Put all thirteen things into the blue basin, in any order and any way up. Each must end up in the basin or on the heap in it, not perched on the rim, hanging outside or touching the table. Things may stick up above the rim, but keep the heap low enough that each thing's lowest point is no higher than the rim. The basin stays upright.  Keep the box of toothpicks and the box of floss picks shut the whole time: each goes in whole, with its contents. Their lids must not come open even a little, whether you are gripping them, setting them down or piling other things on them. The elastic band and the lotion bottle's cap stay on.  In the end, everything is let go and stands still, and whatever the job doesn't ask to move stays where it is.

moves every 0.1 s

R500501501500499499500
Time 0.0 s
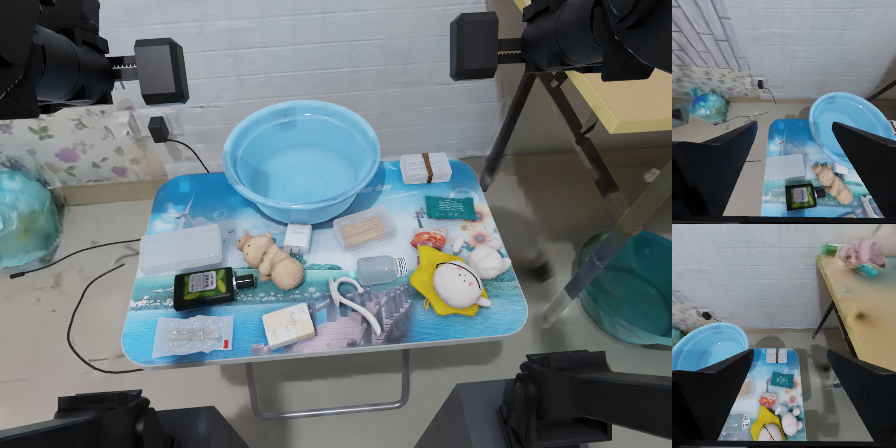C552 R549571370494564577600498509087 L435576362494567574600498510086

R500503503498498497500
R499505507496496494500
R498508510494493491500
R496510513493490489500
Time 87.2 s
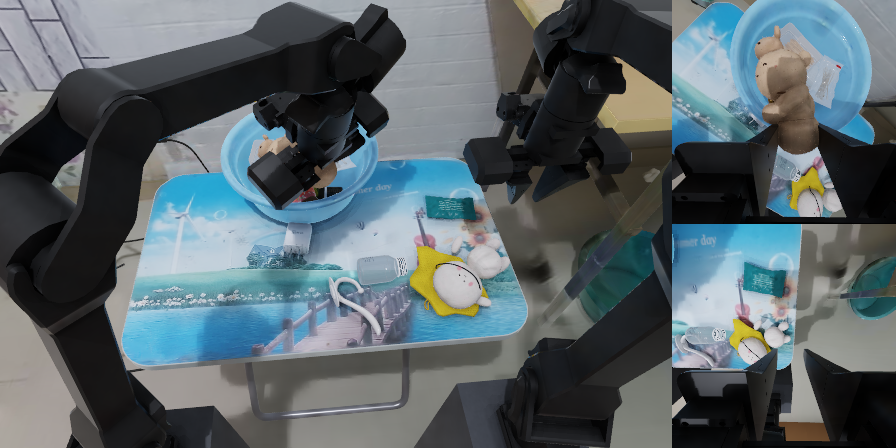C552 R561612349501600498599500513030 L491609363490592539572480566034

L519494557507494495500
L515498557507493495500
L512501554507494496500
L509503549506494496500
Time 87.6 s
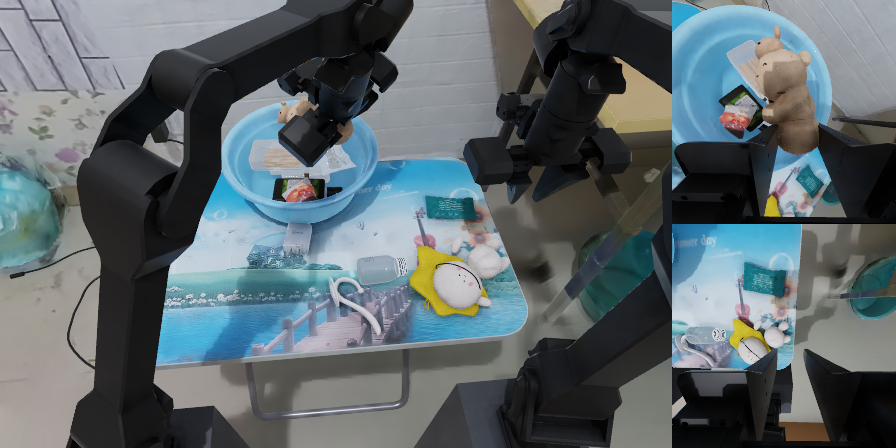C552 R561612349501600498599500513030 L496609385492588546564469570034

L506503541505495497500
L504503531504496498500
L501503518502498499500
L501501507
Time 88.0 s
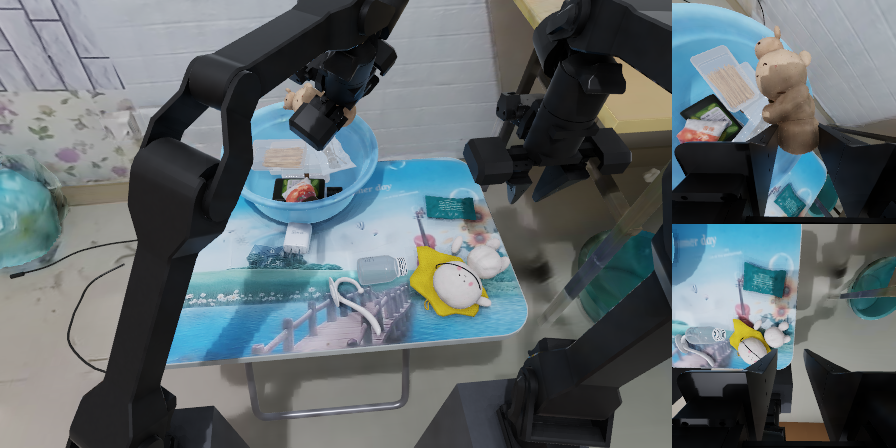C552 R561612349501600498599500513030 L497611396491586550560465572034

hold
hold
hold
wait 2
L500511500498500501500
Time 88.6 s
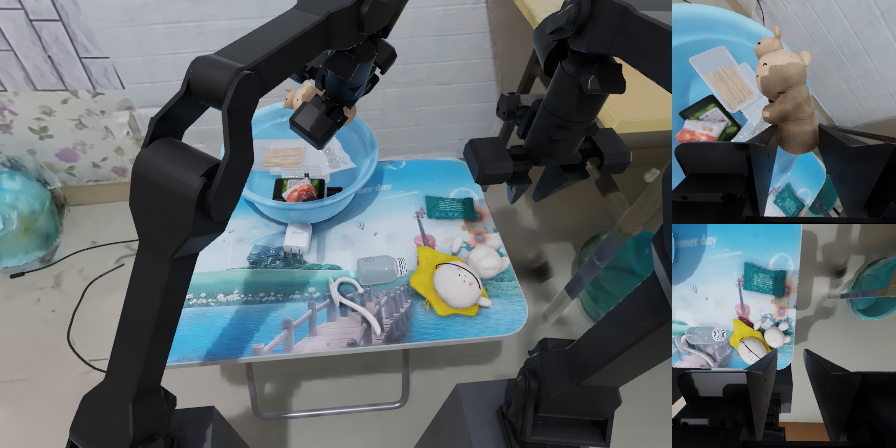C552 R561612349501600498599500513030 L497611396491586550560465572034

L500532501494500503500
L500537500492500503500
L500523499495500502500
L500505500
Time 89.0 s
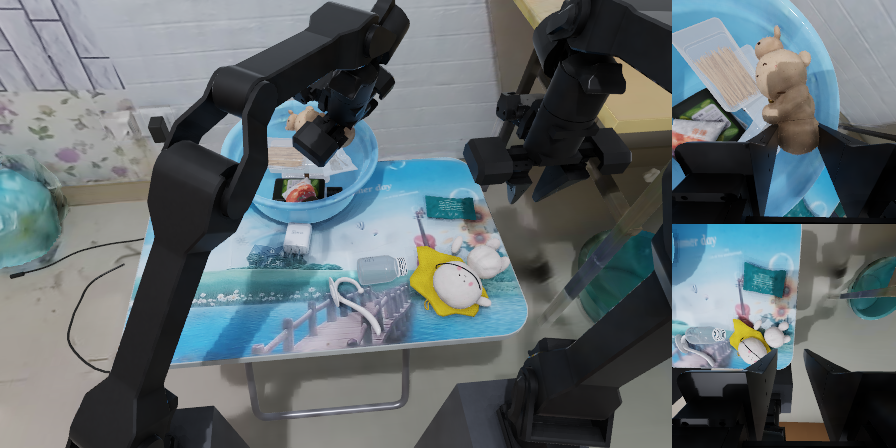C552 R561612349501600498599500513030 L497622396488590543561473574034

hold
hold
hold
hold
L500502500
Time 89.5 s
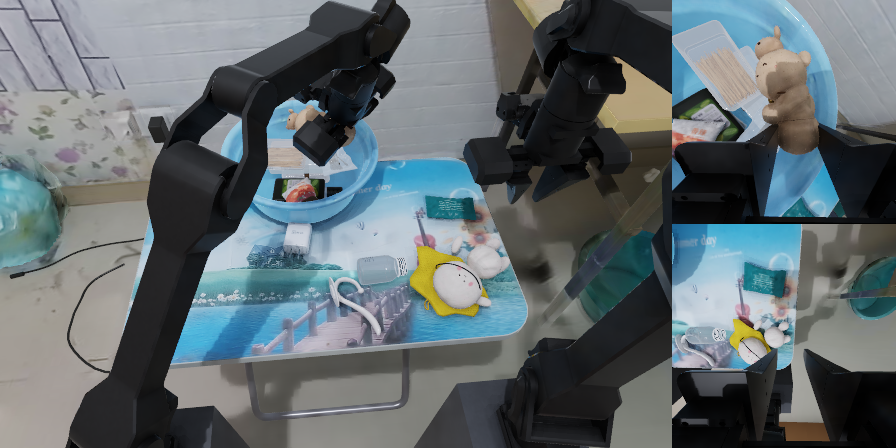C552 R561612349501600498599500513030 L497622396489590543561472574034

L500504500
L500504501
L500504501
L500504500
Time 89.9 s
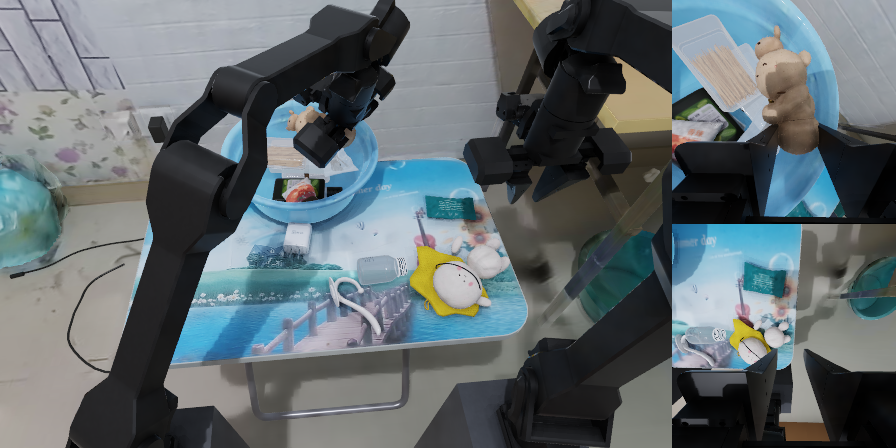C552 R561612349501600498599500513030 L497623396489589544561472574034

L500506500
L500500500
L500500500
hold
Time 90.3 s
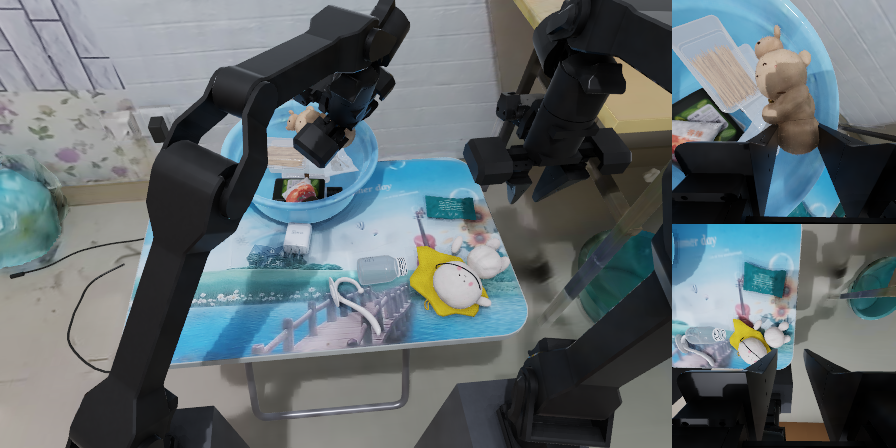C552 R561612349501600498599500513030 L497623396488589544561472574034

hold
hold
L500501500500500500523
L500500500500500500523
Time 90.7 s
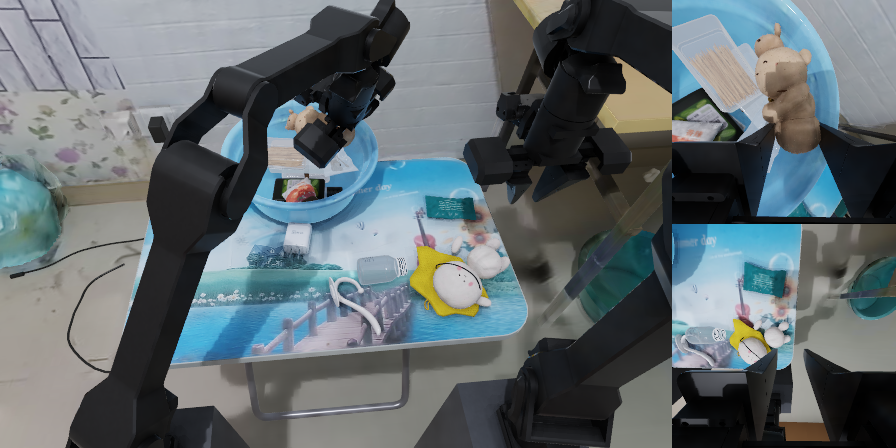C552 R561612349501600498599500513030 L497623396489589543561472574051

L500500499500500500513
hold
L500486500502500499500
L500474499504500498500
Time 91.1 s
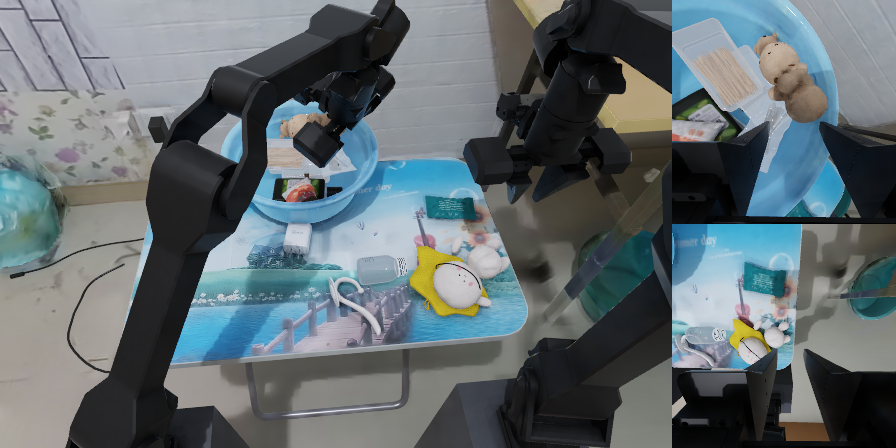C552 R561612349501600498599500513030 L497621396489589544561471574057

L498473493502503500505
L496479487499505502505
L496490490498503502500
L499497496
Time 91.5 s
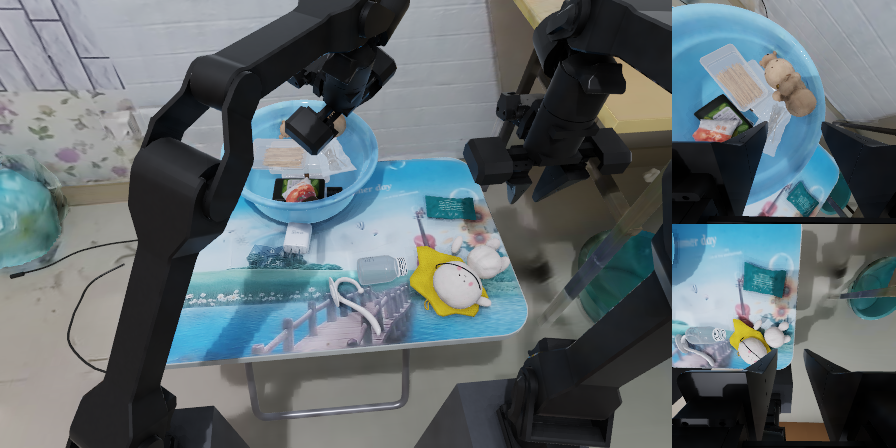C552 R561612349501600498599500513030 L496613393490589545565472571061

hold
hold
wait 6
L500500499
L500498496500503501500
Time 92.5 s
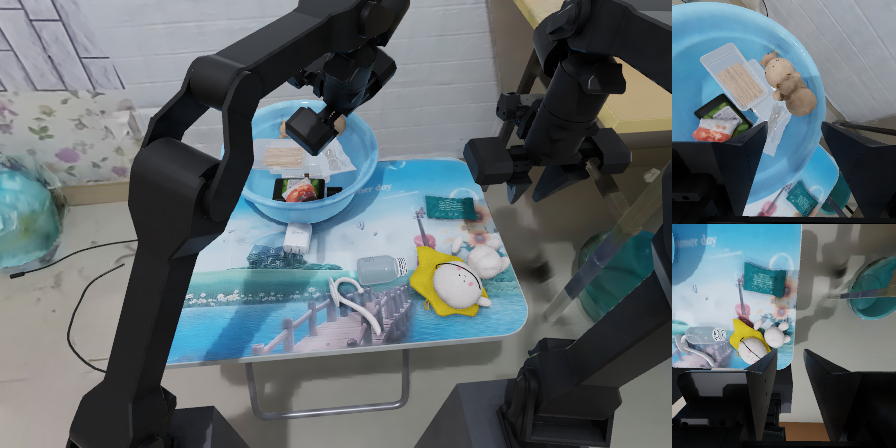C552 R561612349501600498599500513030 L496613392490589545565472571061

L499497491500506502500
L499495486500508503500
L499496481500511504500
L498496477500513505500
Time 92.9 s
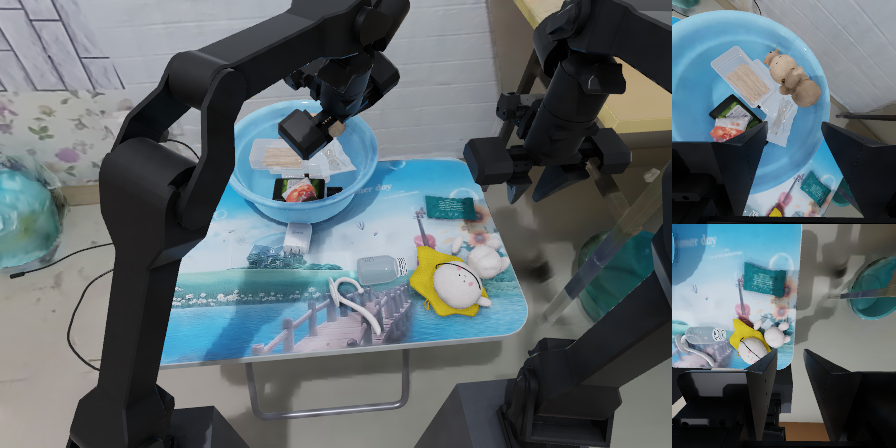C552 R561612349501600498599500513030 L496611386492589546574475562061

L496497473500514506500
L494497470501515506500
L492500466501517506500
L491503463501518506500
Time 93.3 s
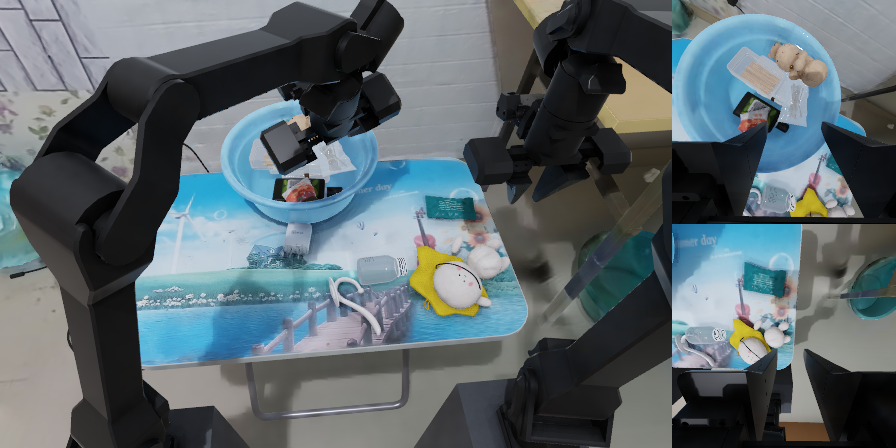C552 R561612349501600498599500513030 L493610374496588548588480544061

L488506462501518507500
L487509461501518507500
L486511461501517507500
L486514462501517507500
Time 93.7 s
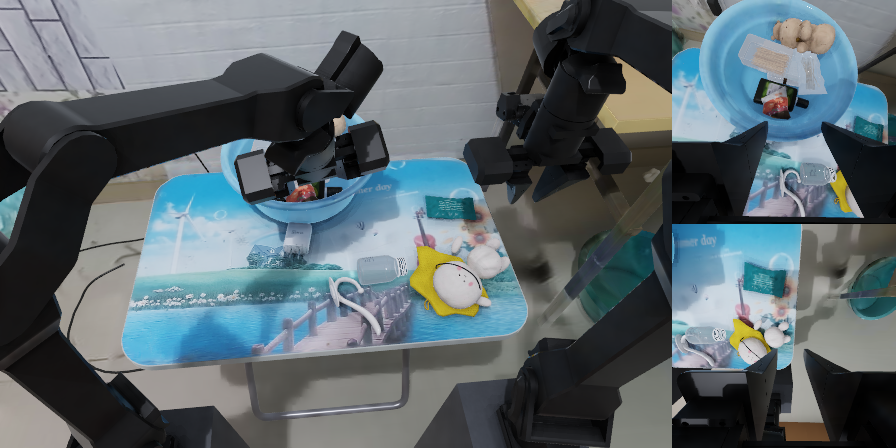C552 R561612349501600498599500513030 L489613360500587549596487524061

L485515464501516507500
L485516467502515506500
L486516470502514505500
L488516474501512505500
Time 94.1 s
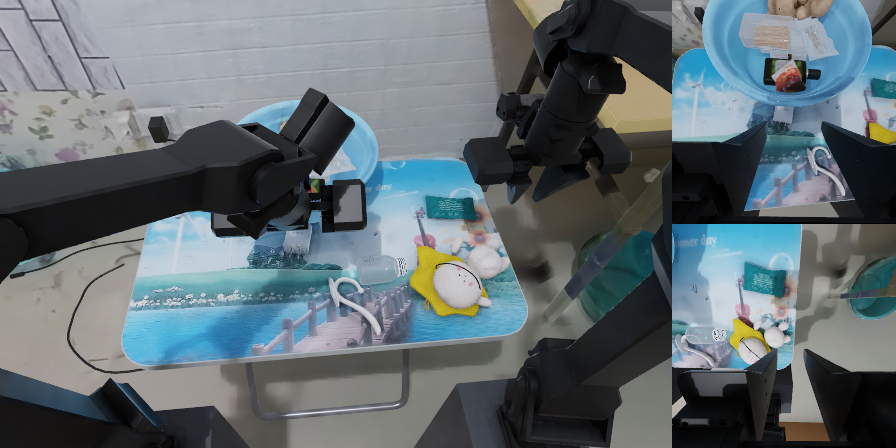C552 R561612349501600498599500513030 L483619345504586551600495500061

L490514479501509504500
L492511485501507503500
L496506491501504502500
L498502496
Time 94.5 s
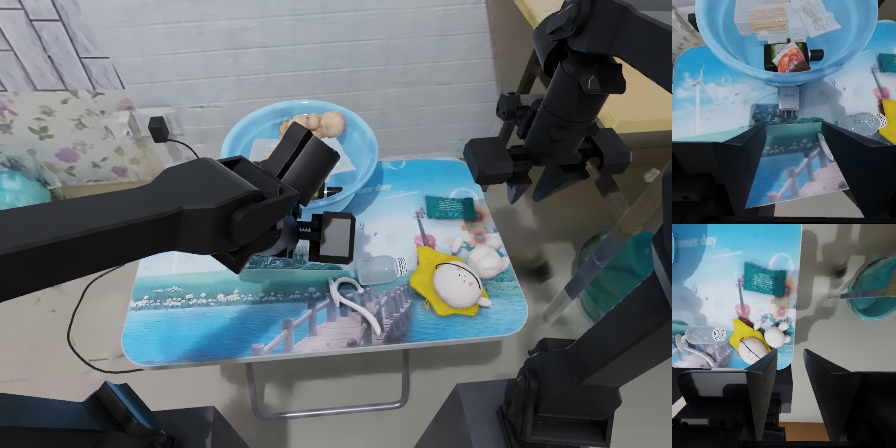C552 R561612349501600498599500513030 L481622340505586551600499492061

hold
hold
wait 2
L501504504
L503515513
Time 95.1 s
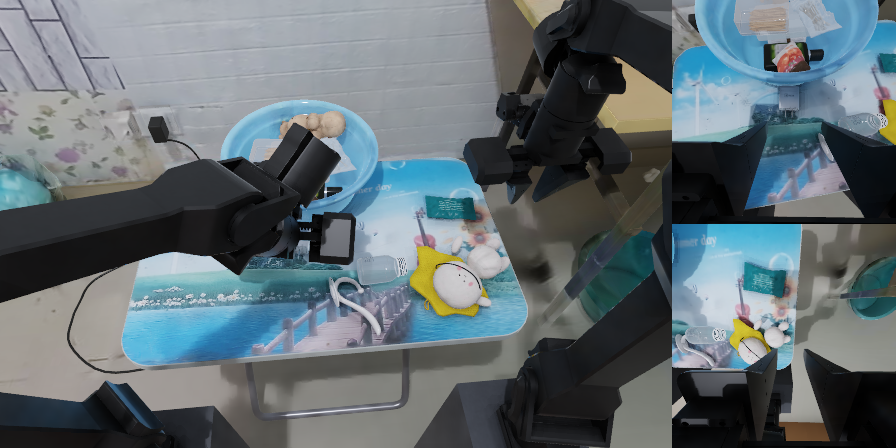C552 R561612349501600498599500513030 L481624341505586551600499492061

L505528522
L503538527
L501541527
L499537522
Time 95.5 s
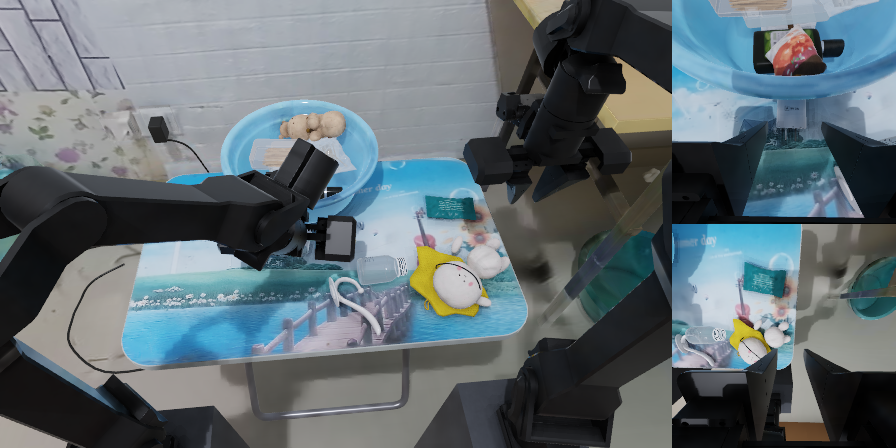C552 R561612349501600498599500513030 L482638351505586551600499492061

L498525513
L499510505
L500502501
hold
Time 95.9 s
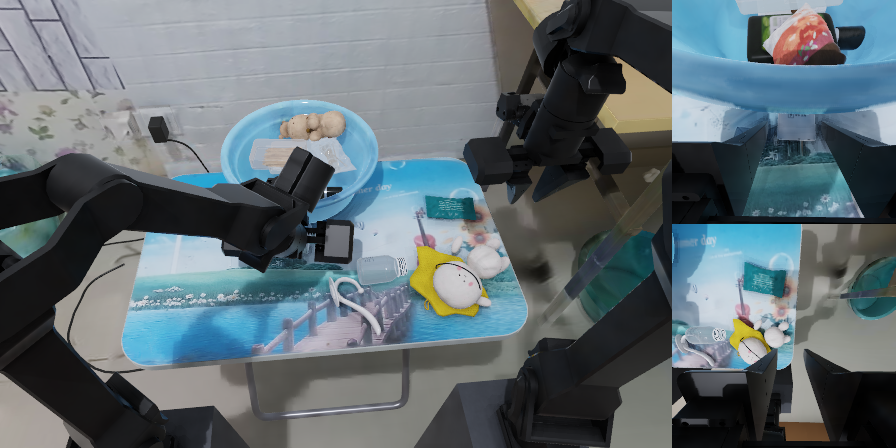C552 R561612349501600498599500513030 L481643353505586551600499492061

hold
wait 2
L500500500500500500466
L500499500500500500466
L500499500500500500480
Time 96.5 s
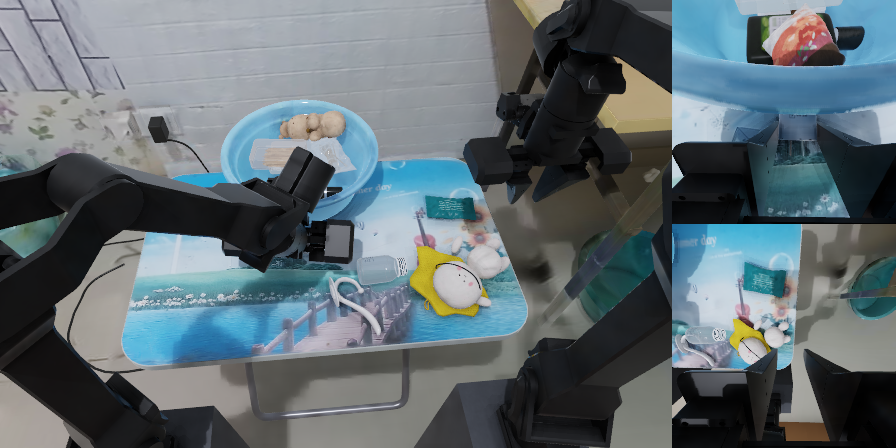C552 R561612349501600498599500513030 L481643353505586551600499492036

L500500500500500500492
L500499500500500500493
L500500500500500500493
L499484490
L498469479
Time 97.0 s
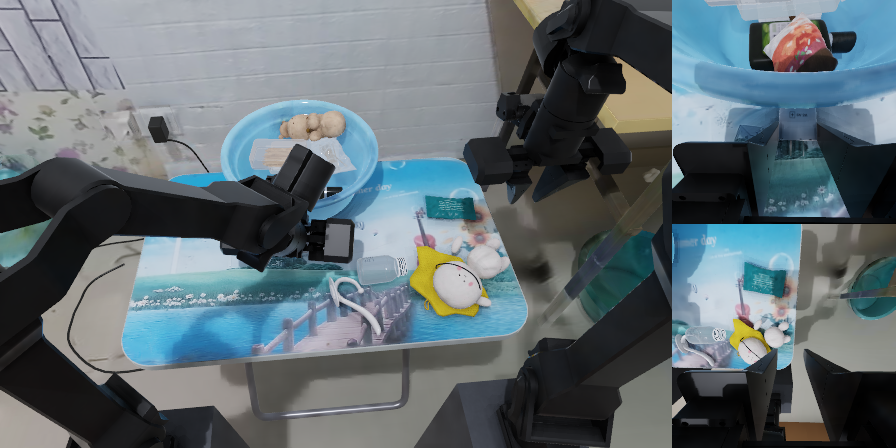C552 R561612349501600498599500513030 L481639350505586551600499491035

L498461475
L497462475
L498461475
L497460475
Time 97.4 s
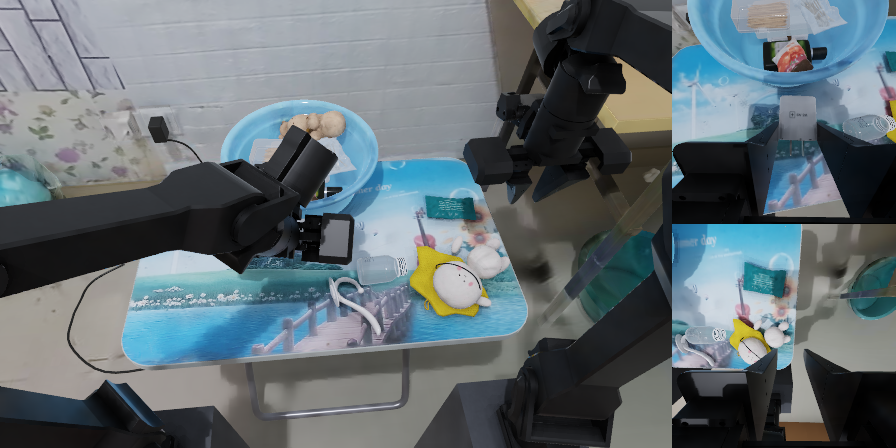C552 R561612349501600498599500513030 L481625342505586551600499491035

L498476485
L499492496
hold
hold
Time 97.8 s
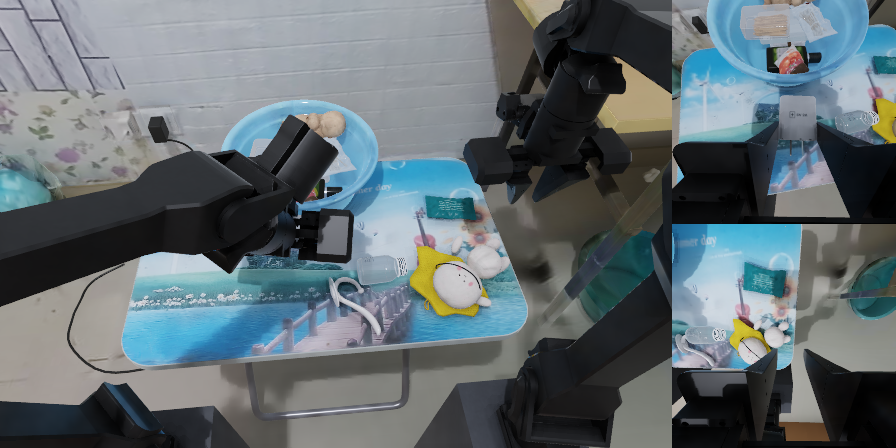C552 R561612349501600498599500513030 L480619338505586551600499492035

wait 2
L500499501
L502496505499498499490
L506492511499496499490
L509488517499494498490
L511485522499492497490
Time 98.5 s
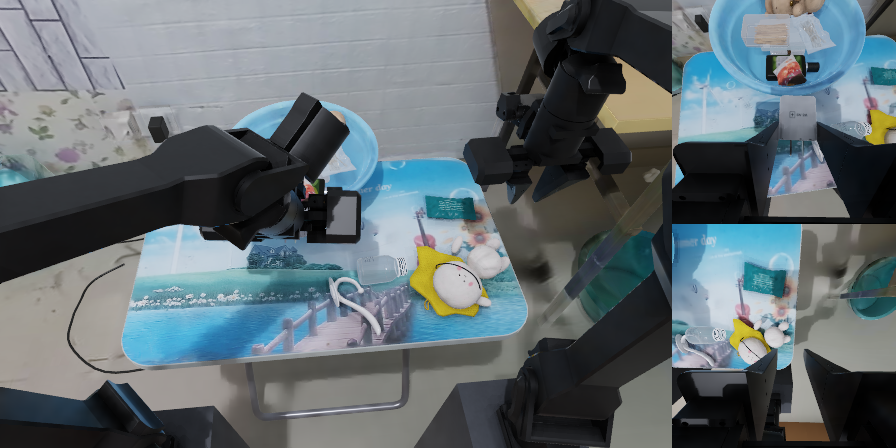C552 R561612349501600498599500513030 L483616343504586550600497498035

L512483528499490497490
L513483532499489497490
L514483535499488497490
L514486536498487497490
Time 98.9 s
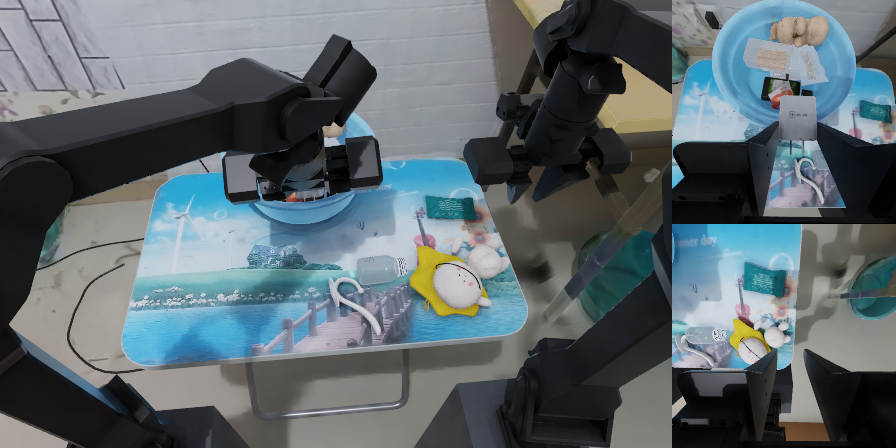C552 R561612349501600498599500513030 L488610356499587549599494514035

L514488538498486496490
L512491539499486496490
L511494539499486496490
L509497538499486497490
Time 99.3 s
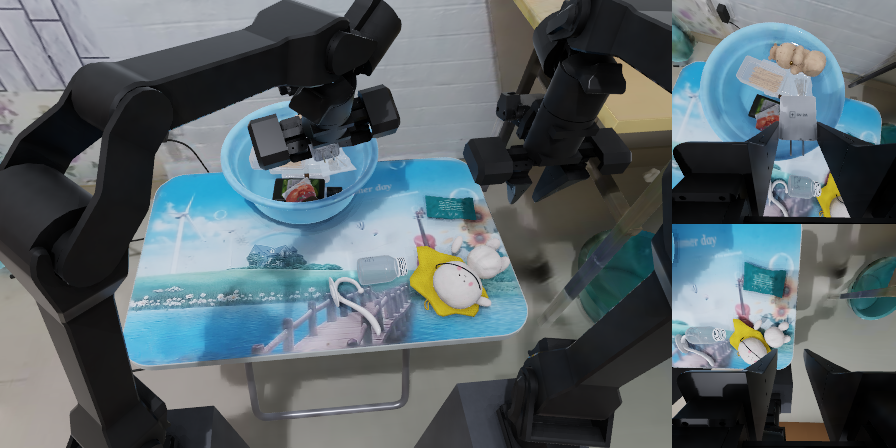C552 R561612349501600498599500513030 L492607372493588547594490533035

L507499535499487497490
L505502533500488497490
L504505530500488497490
L503505526500489497490
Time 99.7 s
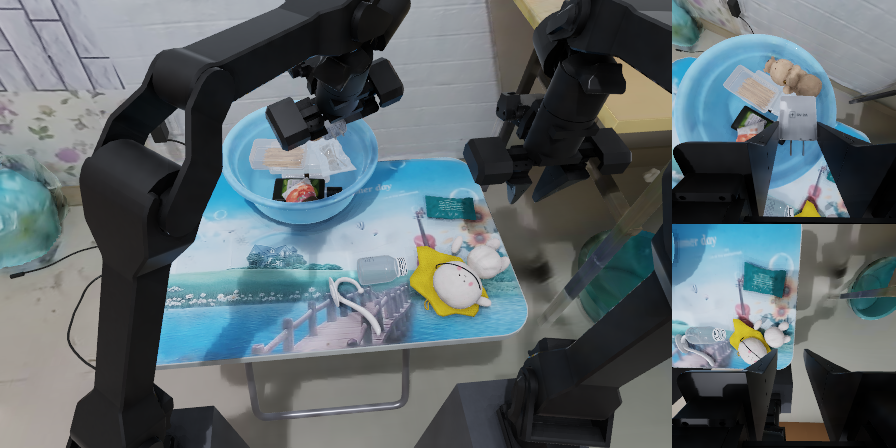C552 R561612349501600498599500513030 L494609385489589545587487548035

L501506521500491498490
L500505516500493498490
L500505511500495499490
L499502507500497499490
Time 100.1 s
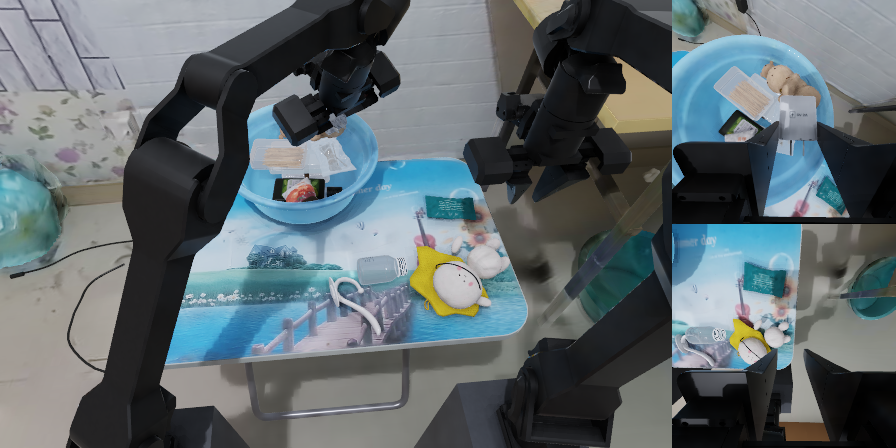C552 R561612349501600498599500513030 L494612391486589543582486556035

L499500503
L500499501
hold
hold
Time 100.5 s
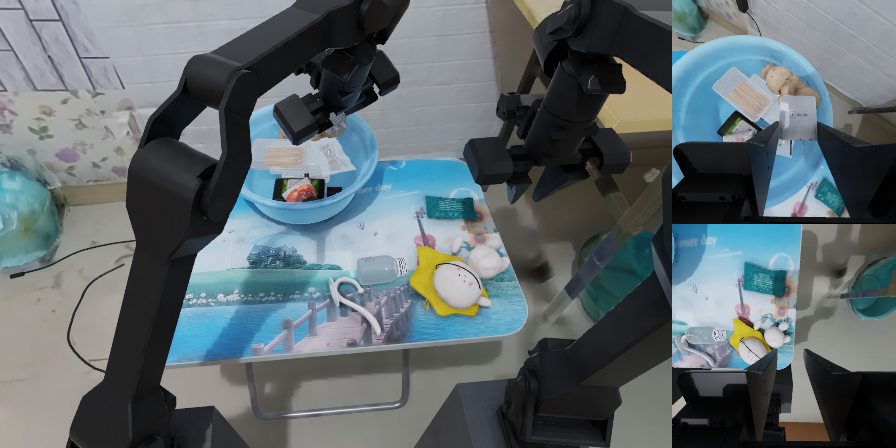C552 R561612349501600498599500513030 L494612391486589543581485556035

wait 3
L501511500498499501490
L501532501493500503490
L500537500492500504490
L499522499495500502490
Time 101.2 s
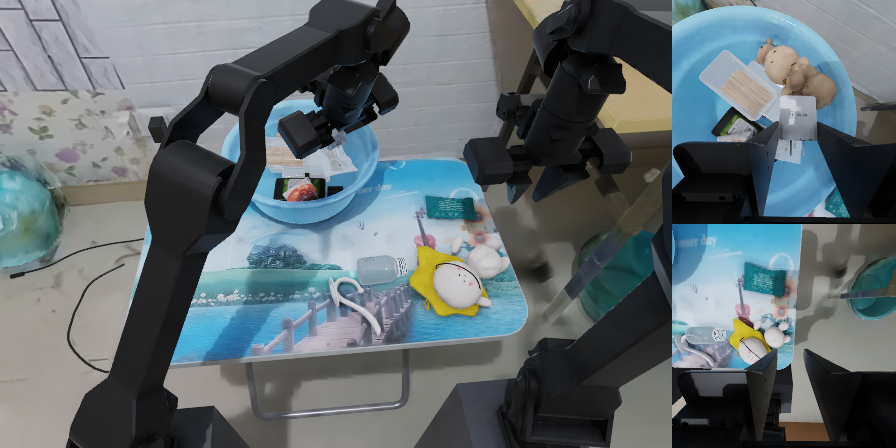C552 R561612349501600498599500513030 L494622391483592536581492558035

L499506500
hold
hold
hold
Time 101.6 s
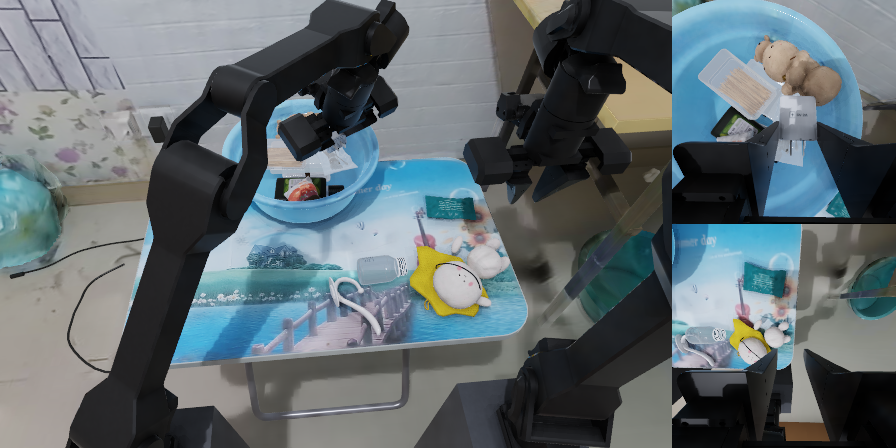C552 R561612349501600498599500513030 L494622391483592536581492558035

hold
L500502500
L500503500
L500504500
L500504500
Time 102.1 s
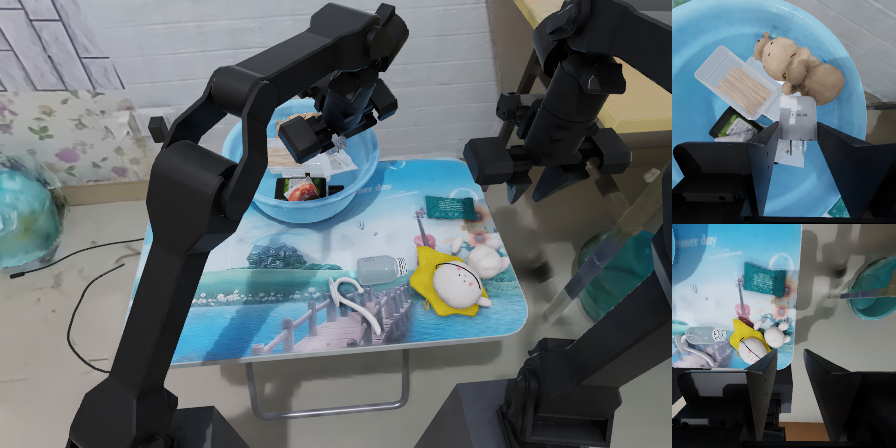C552 R561612349501600498599500513030 L494624391483592536581493558035

L500504500
L500504500
L499506500
L500505500
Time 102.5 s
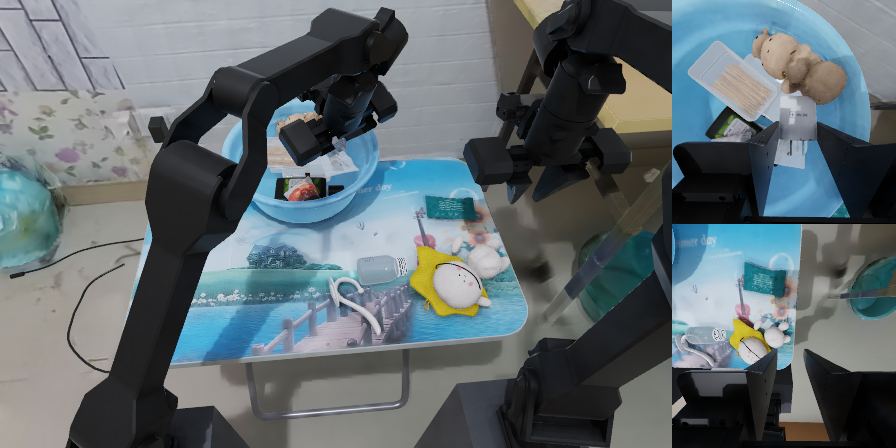C552 R561612349501600498599500513030 L494625391483592536581492558035

L500500500
L500500500
hold
hold
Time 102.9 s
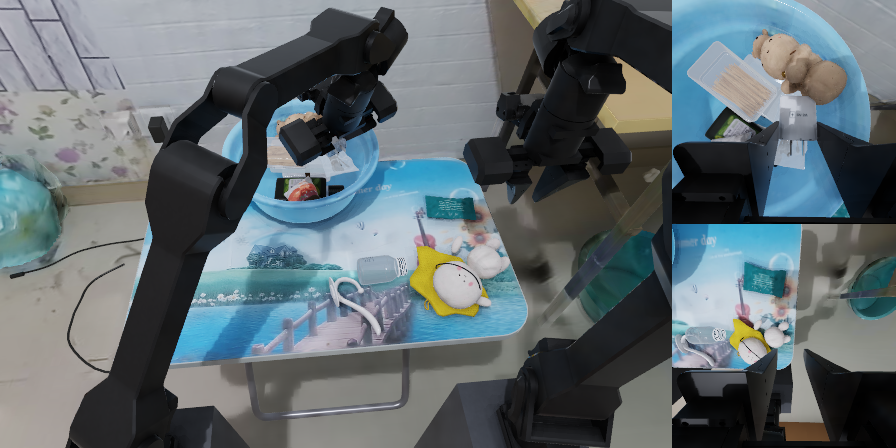C552 R561612349501600498599500513030 L494625391483592536581492558035

L500499500500500500515
L500500500500500500515
L500500500500500500510
hold
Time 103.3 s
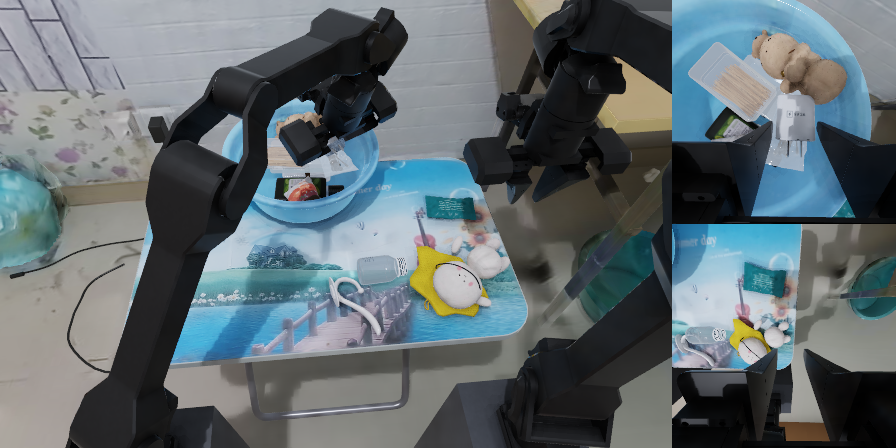C552 R561612349501600498599500513030 L494625391483592536581492558049

L500484500504500498500
L500469500507500497500
L498474499505500498537
L495486499501500499537
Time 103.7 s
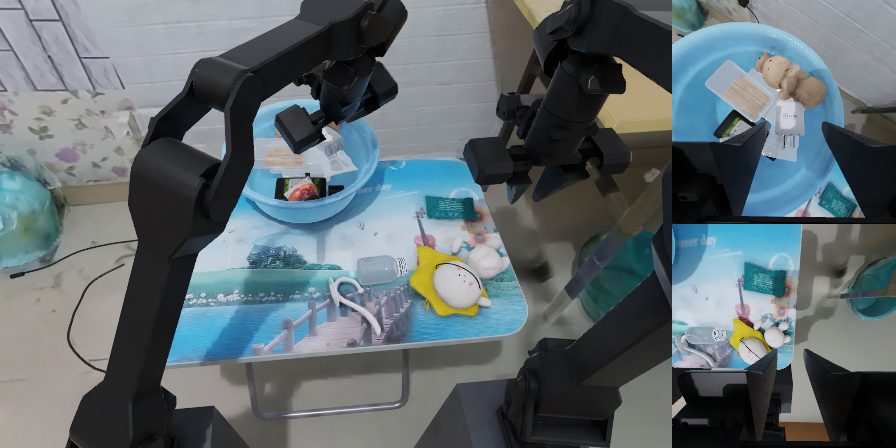C552 R561612349501600498599500513030 L493617391486590542581487557073

L496496499499500500523
hold
hold
hold
